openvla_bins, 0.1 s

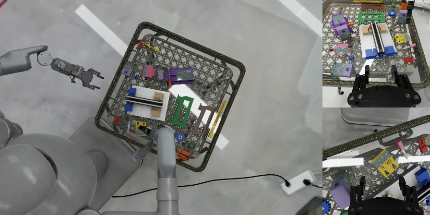R -73 128 1393, -34 2 94, -72 -65 -24, 66. L -296 -120 1326, 82 35 46, -35 93 -8, 44. Camera 1491, 0 -10 -99

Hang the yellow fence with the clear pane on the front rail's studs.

125 127 132 129 133 114 246 128 128 128 128 128 128 161
